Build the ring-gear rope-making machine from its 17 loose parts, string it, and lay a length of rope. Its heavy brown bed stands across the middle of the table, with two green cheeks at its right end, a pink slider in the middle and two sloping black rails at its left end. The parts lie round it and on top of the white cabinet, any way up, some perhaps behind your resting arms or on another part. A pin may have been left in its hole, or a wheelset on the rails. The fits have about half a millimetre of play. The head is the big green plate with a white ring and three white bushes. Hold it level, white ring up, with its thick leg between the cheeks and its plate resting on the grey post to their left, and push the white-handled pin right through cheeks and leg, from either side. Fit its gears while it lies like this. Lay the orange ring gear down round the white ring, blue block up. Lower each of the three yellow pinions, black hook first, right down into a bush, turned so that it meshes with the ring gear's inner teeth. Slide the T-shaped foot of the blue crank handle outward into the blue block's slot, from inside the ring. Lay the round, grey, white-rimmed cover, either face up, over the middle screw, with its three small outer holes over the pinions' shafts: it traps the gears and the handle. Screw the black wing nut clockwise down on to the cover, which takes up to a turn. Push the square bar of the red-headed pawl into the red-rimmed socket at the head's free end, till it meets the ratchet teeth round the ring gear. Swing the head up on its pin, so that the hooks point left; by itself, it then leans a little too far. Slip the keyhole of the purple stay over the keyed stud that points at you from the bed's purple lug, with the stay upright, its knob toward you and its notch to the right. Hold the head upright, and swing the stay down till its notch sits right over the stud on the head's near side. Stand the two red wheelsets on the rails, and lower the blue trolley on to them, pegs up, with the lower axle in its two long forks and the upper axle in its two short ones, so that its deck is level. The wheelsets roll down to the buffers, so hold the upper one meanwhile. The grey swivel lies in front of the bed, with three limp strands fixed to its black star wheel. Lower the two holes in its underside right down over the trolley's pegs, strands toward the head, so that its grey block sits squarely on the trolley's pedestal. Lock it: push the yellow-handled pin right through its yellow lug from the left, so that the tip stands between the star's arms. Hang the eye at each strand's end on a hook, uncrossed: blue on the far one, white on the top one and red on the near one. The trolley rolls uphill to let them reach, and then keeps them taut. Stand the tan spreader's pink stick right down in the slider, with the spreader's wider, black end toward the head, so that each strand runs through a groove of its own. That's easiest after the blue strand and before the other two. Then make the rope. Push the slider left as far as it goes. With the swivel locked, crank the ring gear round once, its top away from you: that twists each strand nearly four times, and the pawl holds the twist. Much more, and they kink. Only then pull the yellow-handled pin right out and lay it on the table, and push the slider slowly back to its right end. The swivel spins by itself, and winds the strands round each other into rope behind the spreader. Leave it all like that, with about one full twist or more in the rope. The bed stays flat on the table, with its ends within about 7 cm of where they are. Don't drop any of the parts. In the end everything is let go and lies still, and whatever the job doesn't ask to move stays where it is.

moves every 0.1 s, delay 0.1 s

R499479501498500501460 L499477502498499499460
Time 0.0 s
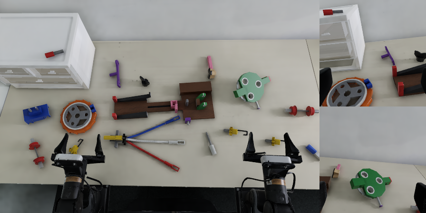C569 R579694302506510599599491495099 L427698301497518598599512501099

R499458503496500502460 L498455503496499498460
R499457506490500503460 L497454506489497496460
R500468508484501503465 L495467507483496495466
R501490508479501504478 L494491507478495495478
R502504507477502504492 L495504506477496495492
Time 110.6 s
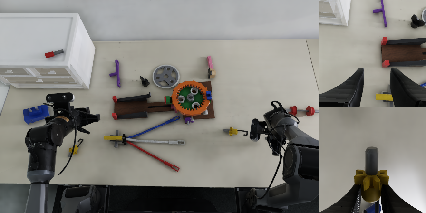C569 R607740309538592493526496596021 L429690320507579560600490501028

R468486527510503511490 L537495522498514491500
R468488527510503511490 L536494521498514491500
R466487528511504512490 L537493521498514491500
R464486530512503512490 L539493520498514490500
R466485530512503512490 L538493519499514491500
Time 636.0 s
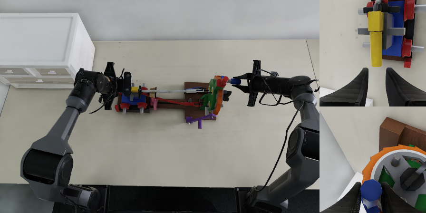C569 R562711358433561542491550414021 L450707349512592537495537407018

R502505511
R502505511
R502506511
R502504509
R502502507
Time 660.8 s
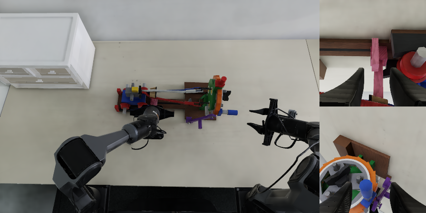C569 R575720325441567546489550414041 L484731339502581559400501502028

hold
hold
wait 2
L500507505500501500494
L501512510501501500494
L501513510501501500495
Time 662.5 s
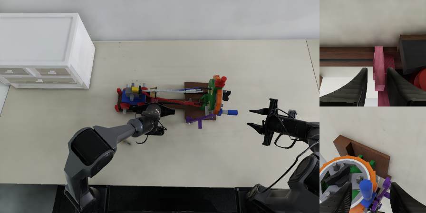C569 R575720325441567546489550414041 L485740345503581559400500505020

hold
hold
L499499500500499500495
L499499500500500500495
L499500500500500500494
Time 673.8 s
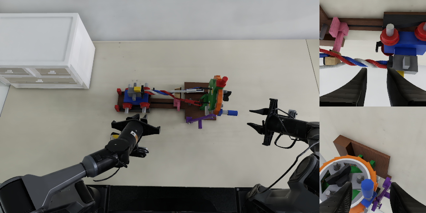C569 R575720325441567546490550414041 L475708321519568571402511515021

L482491495502502499500
L485494495
L487495496501501500500
L490497497
L491498498500501500500
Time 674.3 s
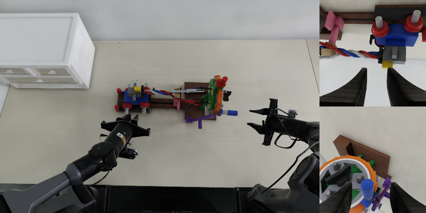C569 R575720325441567546490550414041 L468704319522565573402512518021

L493498498500501499500
L493498497
L493498497500501499500
L495499498
L497500499
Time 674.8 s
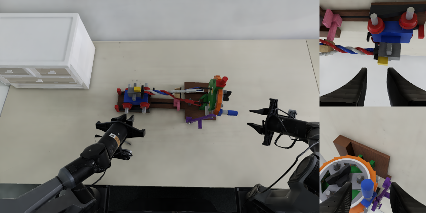C569 R575720325441567546490550414041 L464702318523564574403513520021

hold
hold
hold
hold
hold
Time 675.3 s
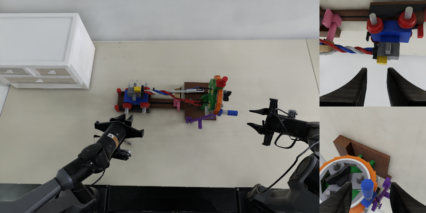C569 R575720325441567546490550414041 L464702318524563574403513520021

hold
hold
hold
hold
hold
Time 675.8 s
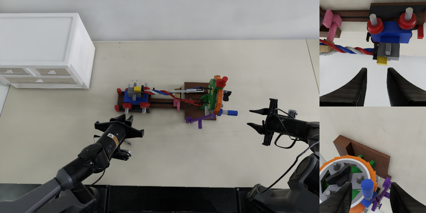C569 R575720325441567546490550414041 L464702318524564573403513520021

hold
hold
hold
hold
hold
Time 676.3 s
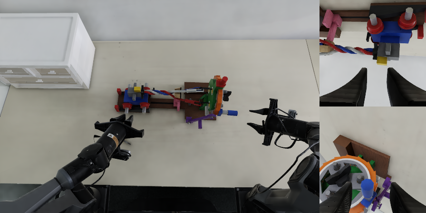C569 R575720325441567546490550414041 L464702318524564573403513520021

hold
hold
hold
hold
hold
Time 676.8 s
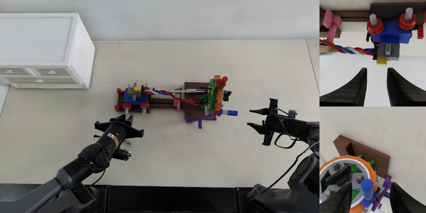C569 R575720325441567546490550414041 L464702318524564573403513520021

done
